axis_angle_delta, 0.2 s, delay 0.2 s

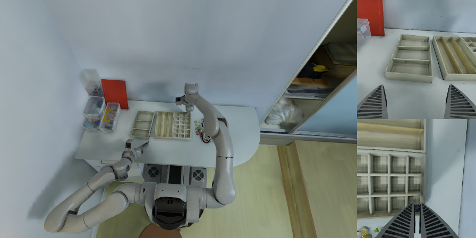R 657 -67 55, 17 0 -99, 98 2 17, 9. L 374 258 68, 78 -4 -63, 0 -100 7, 119. Camera -165 -32 1220, 55 2 -84, 6 -100 1

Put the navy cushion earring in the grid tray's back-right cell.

right position: -0.1 -0.1 -1.6; rotation: -0.51 0.85 0.12 0.1; gripper: 0.6
